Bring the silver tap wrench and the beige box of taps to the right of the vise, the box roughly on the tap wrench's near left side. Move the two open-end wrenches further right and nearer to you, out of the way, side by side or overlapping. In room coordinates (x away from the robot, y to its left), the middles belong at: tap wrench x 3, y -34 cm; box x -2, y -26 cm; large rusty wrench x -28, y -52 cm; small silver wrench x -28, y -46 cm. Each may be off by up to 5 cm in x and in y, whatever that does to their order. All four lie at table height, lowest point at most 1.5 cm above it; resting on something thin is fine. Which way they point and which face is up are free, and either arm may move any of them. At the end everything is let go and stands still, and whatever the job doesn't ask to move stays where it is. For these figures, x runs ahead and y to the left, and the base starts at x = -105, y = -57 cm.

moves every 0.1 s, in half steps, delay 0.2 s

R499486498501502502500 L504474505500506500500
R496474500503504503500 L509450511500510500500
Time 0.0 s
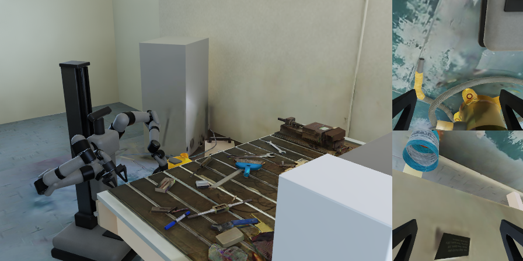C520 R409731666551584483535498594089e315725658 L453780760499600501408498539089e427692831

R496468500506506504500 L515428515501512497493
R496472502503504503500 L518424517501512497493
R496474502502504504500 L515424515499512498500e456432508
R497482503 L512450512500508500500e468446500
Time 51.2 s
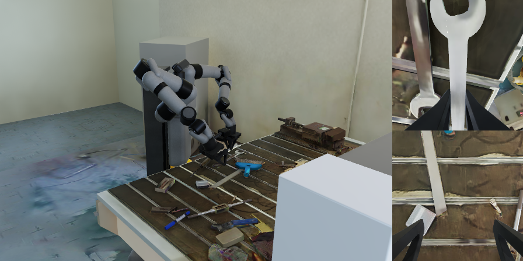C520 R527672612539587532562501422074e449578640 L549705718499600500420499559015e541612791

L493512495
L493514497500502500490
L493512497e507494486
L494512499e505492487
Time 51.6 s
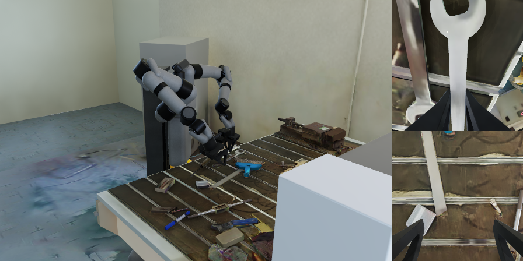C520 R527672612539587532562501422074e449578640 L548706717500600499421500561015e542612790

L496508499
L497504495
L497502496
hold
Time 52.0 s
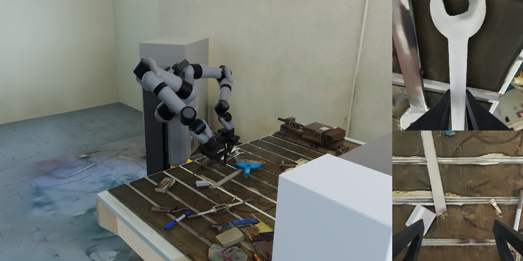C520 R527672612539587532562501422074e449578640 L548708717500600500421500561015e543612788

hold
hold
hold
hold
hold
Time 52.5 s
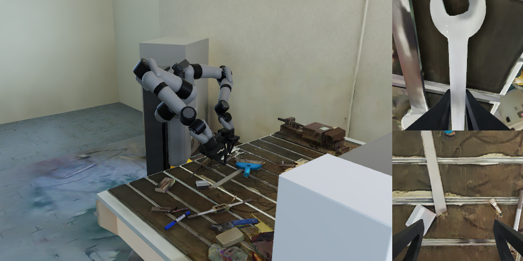C520 R527672612539587532562501422074e449578640 L548708717500600500421500561015e543612788

R484504501500498500500 L500498500500502500518
R468508503500494500500 L498498500500502500518
R449514502500490500500 L498478500500502500516
R443514500500488498500 L500458500
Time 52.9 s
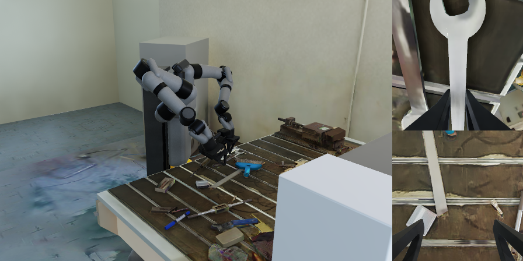C520 R525673613539586533564501423074e448578641 L547708717500600500421500561029e543611788

R437516501502488500500 L499436506
R437516503502488500500 L499426516e453426520
R453512500500490500500 L502438518e454432514
R453512502500490500500 L505450536
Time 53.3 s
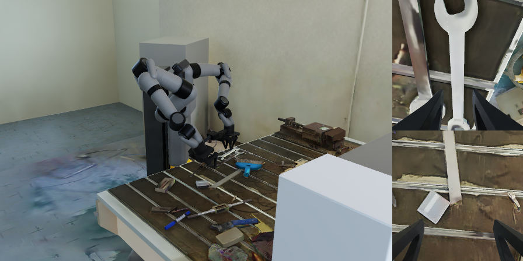C520 R513677613537585537570501429074e447578643 L548699718500600499422500562031e538605791

R452512504500488498500 L499458555
R446516505502490500500 L503458565
R449512502500490500500 L512462565
R449514502500490500500 L507472570e407464534
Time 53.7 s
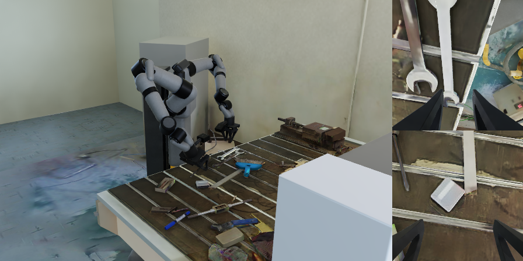C520 R504680614535585540575501434074e446578643 L549691727500600499422501562031e525595797

R450514504502490500500 L507476570e407470526
R452514504502490500500 L517472570
R452516506502488498500 L518470574
R455516508502488498500 L510476576
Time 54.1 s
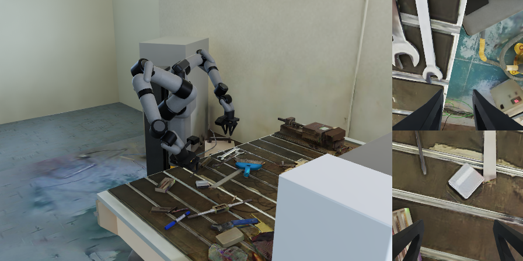C520 R493683615532585543579501439074e446579643 L550686739500600499422501563031e507591804

R454516506502488500500 L511476573
R454516506502488498500 L509476574
R454516506502488498500 L509476574
R455516508502488498500 L511476573
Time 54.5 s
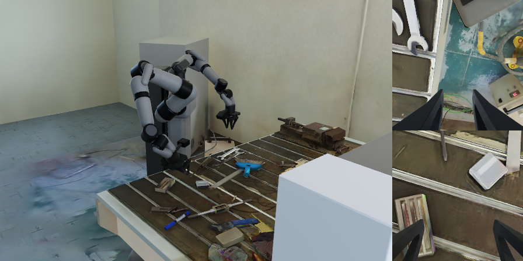C520 R483687616529584546584501446074e446581641 L552683754500600499422500563031e492593809

R457516507502488498500 L509478572
R457514507502490500500 L506480568
R476508503502494498500 L503486544
R482506504502494498500 L503488536
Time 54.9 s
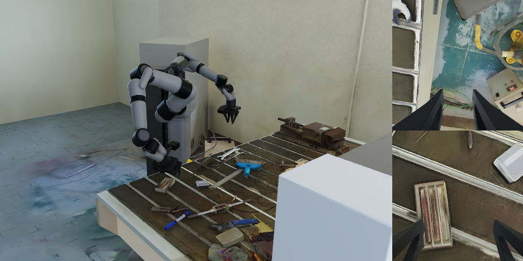C520 R473690617526583549588501452074e445584639 L554679767500600499422501563031e482596811

R480506504502492498500 L501488535
R478506505502494500500 L503486536
R484504503 L504486530
R489504504502496498500 L503488524
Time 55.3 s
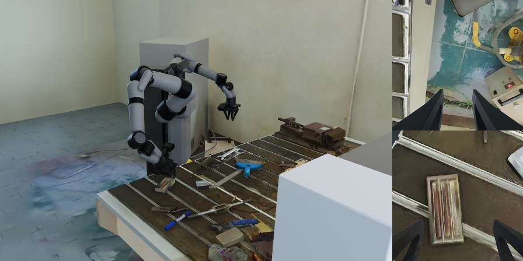C520 R469692617524583550589501455074e445585637 L554678773500600499422501562031e478597812

R489504504 L503490522
R493502504502496500500 L502490518
R495500503 L501490516
R493500504 L501490514
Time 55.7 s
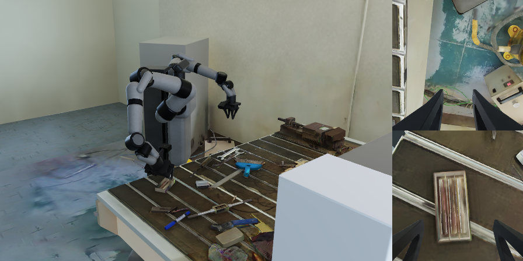C520 R467693617524582551590501456074e445586637 L555677777500600499422501562031e476598812

R491502504500496500500 L501492514
R493502504 L501492514
R496500503 L501492512
R499498504 L502492508
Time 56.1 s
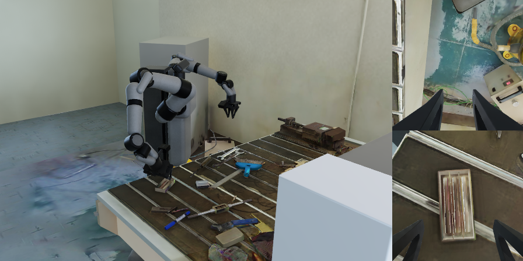C520 R466693617523583551591501458074e445587636 L555676779500600499422501562031e475598812

R499498504 L501494504
R498498502 L499494504
R498498502 L499494504
L498494502
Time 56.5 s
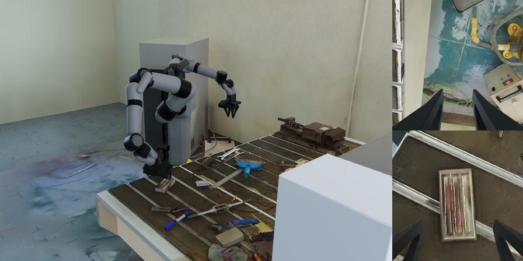C520 R465693617523583551591501458074e445587636 L555676779500600499422501562031e475598812

R500498502 L500496502
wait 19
R503516505500494500500
R505536513502490500500
R508548517502492500500
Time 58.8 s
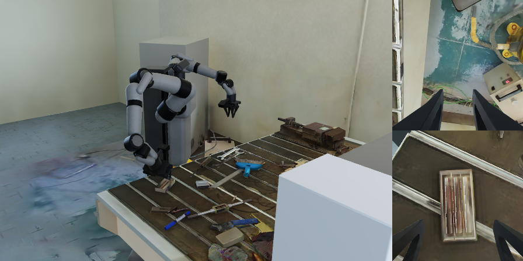C520 R465694618523582552591500460074e446588635 L555676780500600499422501562031e475599812

R508548511500494500500
R508536507
R507528505
R504520501
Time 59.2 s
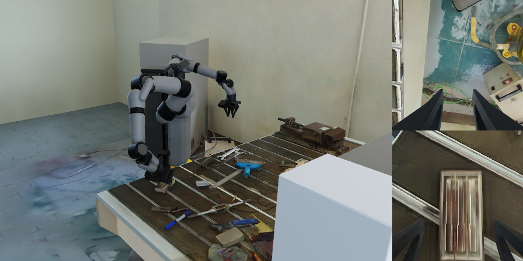C520 R466703622520581555593501464074e447593631 L555676780500600499422501562031e475599812

R500516502
R502510500
R500508500
R500504498498500500460
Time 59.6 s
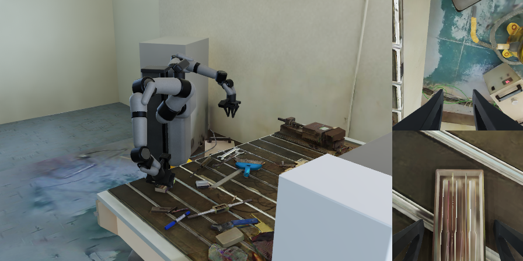C520 R467707623521581555593500464074e449594629 L555676780500600499422501562031e475599812

R499502496498500500460
R499500494498502500460
R499500496498502502460
R499500496498500502460
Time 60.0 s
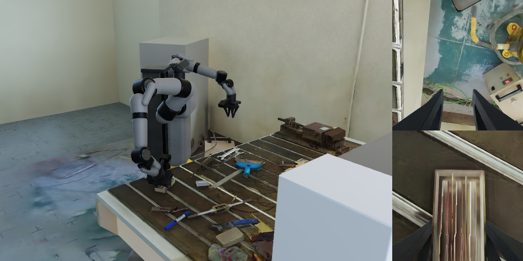C520 R467707623521581555593500464051e449595629 L555676780500600499422501562031e475599812

R499500496498500500460
R498476492
R496452489
R497420484
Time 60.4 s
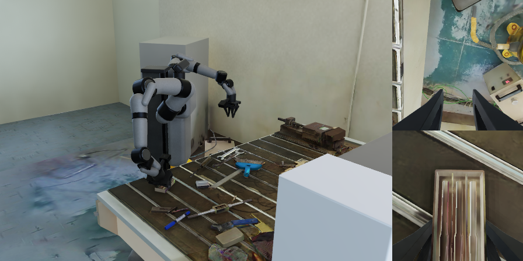C520 R466707623519581555594501465051e448593630 L555676780500600499422501562031e475599812

R495402487
R496434491
R494474499
R497494507
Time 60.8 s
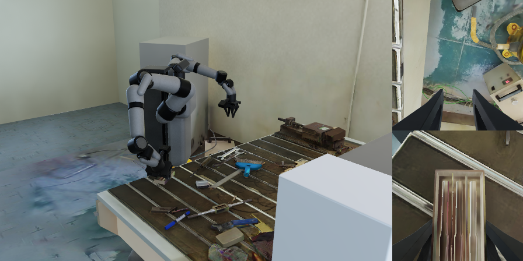C520 R466693618520583553593500464051e445588635 L555676780500600499422501562031e475599812

R501494506
R501494506
R501494506
R501494506
R501494504
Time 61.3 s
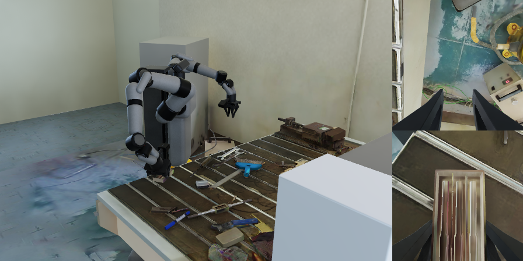C520 R466693619520582553593500464051e444587637 L555676780500600499422501562031e475599812

R502496502
hold
hold
hold
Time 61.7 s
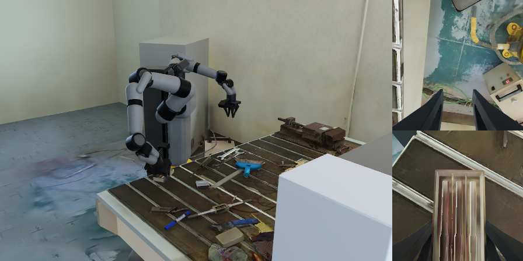C520 R466692619521582554593500464051e444586637 L555676780500600499422501562031e475599812

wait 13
R520496516500504500490
R542496532500506500490
R555496537498508500490
R556494531496508501490
R555494537498508500490
R536496523498506500490
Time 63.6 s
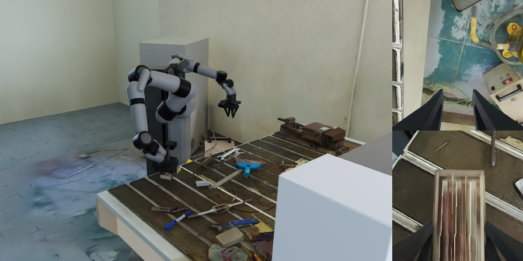C520 R477693628523581554592500461051e443584640 L555676780500600499422501562031e475599812

R537496521498506500490
R546496525496510503490
R562494540498508500490
R538496525
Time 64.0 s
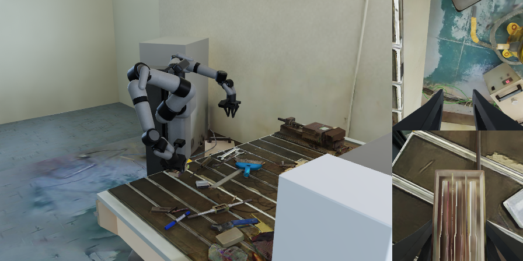C520 R486693635525581552590500456051e442583643 L555676780500600499422501562031e475599812

R537496519498506500490
R548496525496510501490
R562494540498508498490
R542494524498506498490
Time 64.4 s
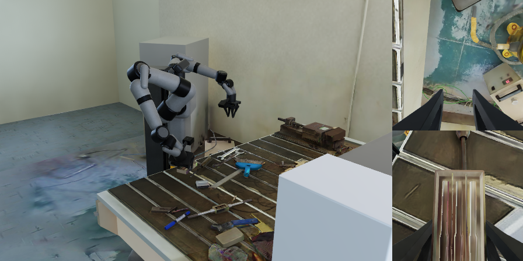C520 R495693642526581552588502453051e441582645 L555676780500600499422501562031e475599812

R541496520498506498490
R553498528496508501490
R566494541498508498490e489516486
R545496527e483518489
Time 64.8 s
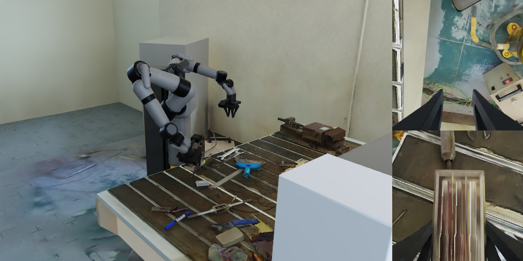C520 R504692648528582549586501448051e441582644 L555676780500600499422501562031e475599812

R547494527499504496490
R556496531498508498490
R566494550500506498490
R545496531e500528471
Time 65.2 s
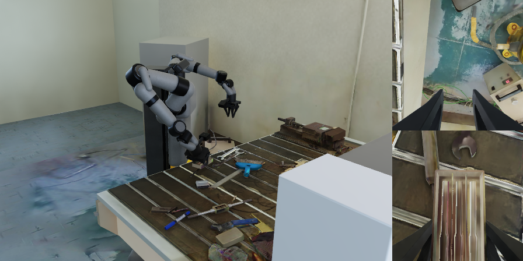C520 R514693655531582548583502444051e440585641 L555676780500600499422501562031e475599812

R545496527500504498490e503532467
R556496531500506498490
R566494541497506496490
R546492535
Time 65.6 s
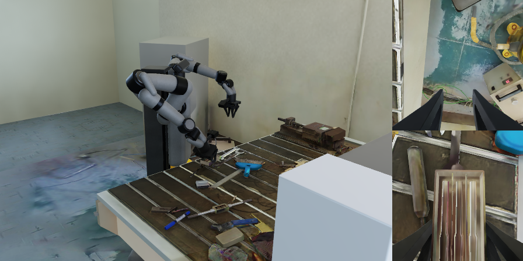C520 R523693662533582546580502440051e443591634 L555676780500600499422501562031e475599812

R546492535499502496490
R555496536498506498490
R565496546498504498490
R546496533
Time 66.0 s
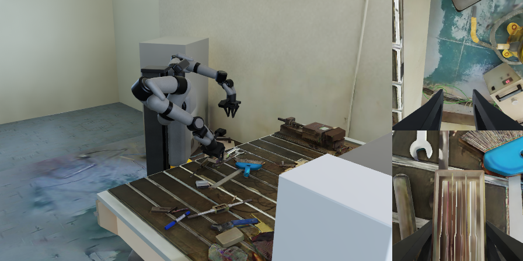C520 R533692669535582545577501437051e451596626 L556676780500600499422501562031e475599812

R545496531500502498490
R552500532498508500490
R564498544498506498490
R540500534e569504498
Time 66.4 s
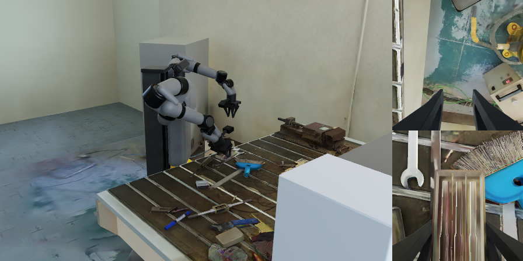C520 R544692676538582543575500433051e464602620 L556676780500600499422501562031e475599812

R542498534500502498490e569496506
R564486531495504495490
R577482547496504493490
R540498536
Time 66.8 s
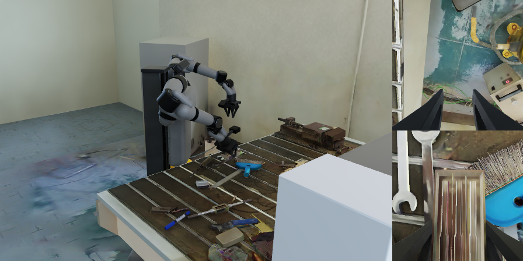C520 R553692683539582541572501430051e479606618 L556676780500600499422501562031e475599812

R538500533498502500490
R554498532498506498490e571508518
R567494545497506497490e583510525
R545492538
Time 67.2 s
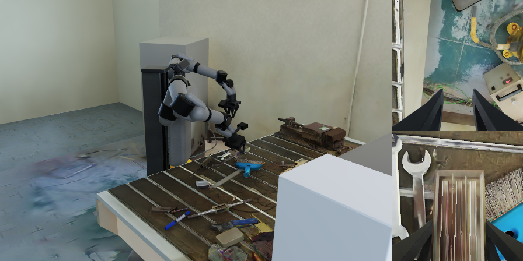C520 R562693690540583540569502428051e492610619 L556676780500600499422501562031e475599812

R544492536500504498490
R556496533498508498490
R569494545497506497490e572506540
R538496537e548490535
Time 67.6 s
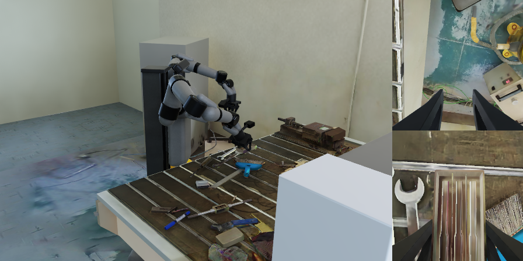C520 R573692697543582538566500425051e504613623 L556676780500600499422501562031e475599812

R544490536499504496490
R557490537500508498490
R567494547498506498490
R545488538497502497490e540464555
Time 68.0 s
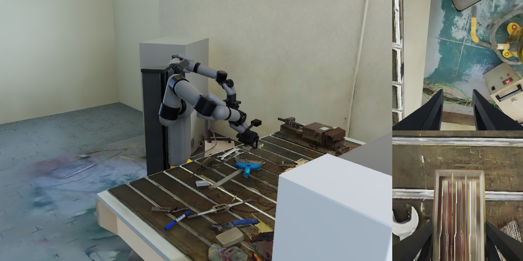C520 R582693704543583536563502422051e515613631 L556676780500600499422501562031e475599812

R543490538499504496490e536470554
R553492540497506497490
R570488549499506496490
R544488542
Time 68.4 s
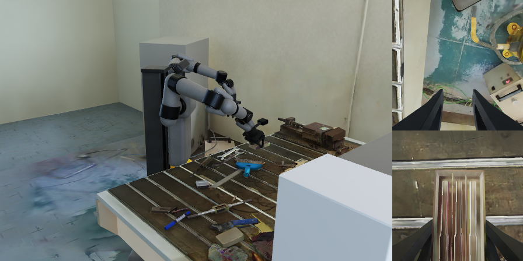C520 R591693710544583533559501419051e523610641 L556676780500600499422501562031e475599812

R543490538500504498490e526484554
R549498537498506498490e529484568
R566488549497506495490
R542484546
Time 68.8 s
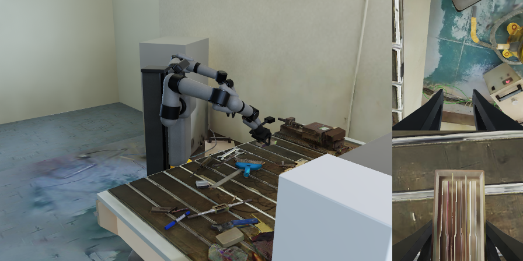C520 R601694717546583531555500417051e530610651 L555676780500600499422501562031e475599812

R537502541500502500490
R543520538498504502490e523506571
R553522540500506500490e522506583
R531506542
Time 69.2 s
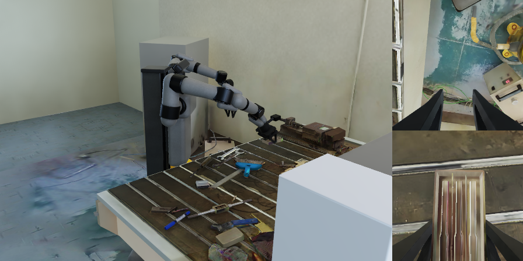C520 R611695724548583529552500414051e535612662 L555676780500600499422501562031e475599812

R519512531
R511528514
R513532505e505510532
R510526508e503502534
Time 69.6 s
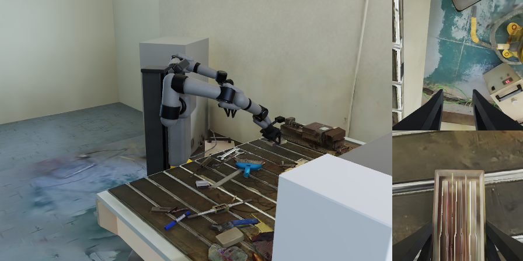C520 R616699729548582530552500414051e537614672 L555676780500600499422501562031e475599812

R509512512
R509500514
R506506507
R507508503
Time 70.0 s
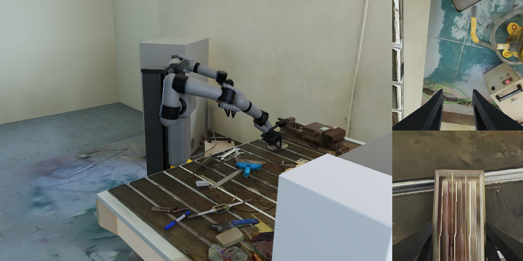C520 R617704730548583529552500415051e538616676 L555676780500600499422501562031e475599812

R507506503e499496523
R507506503e499494523
R508500507500500498490
R506500507
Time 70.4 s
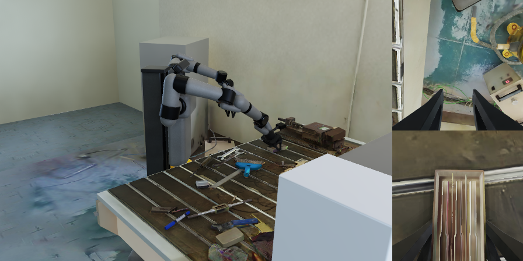C520 R617707730548583529552500415051e538618677 L555676780500600499422501562031e475599812

R503498504
R502496502
R502496502
R502494502
